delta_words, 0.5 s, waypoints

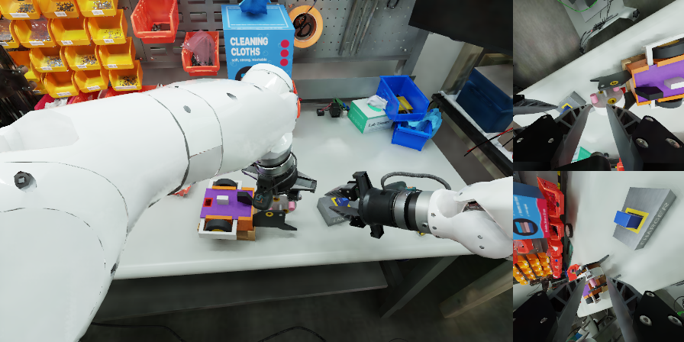R 171 513 388, -59 57 56, 36 82 -45, 32. L 60 490 392, 18 95 24, -91 7 41, 23. Camera 658, 0 73 69, 100 0 0

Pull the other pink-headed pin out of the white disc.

R right 0 open 1 L right 14 down 2 tipnear 2 ccw 15 tipright 1 open 1
